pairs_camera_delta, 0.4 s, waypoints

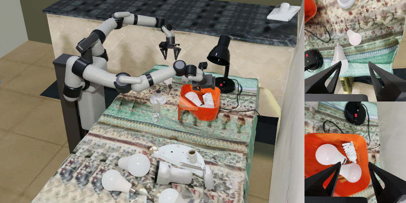R 292 -70 1868, 40 42 81, 91 -7 -41, 73. L 117 -276 2226, 2 97 23, -83 -11 54, 74. Camera 1169, 0 -83 -56

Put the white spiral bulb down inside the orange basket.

R: position x=-10 y=-20 z=-26 rotation rx=+0.0 ry=-0.4 rz=+0.5 grip=+1 | L: position x=+0 y=+0 z=+0 rotation rx=+0.1 ry=+0.0 rz=-0.1 grip=+1
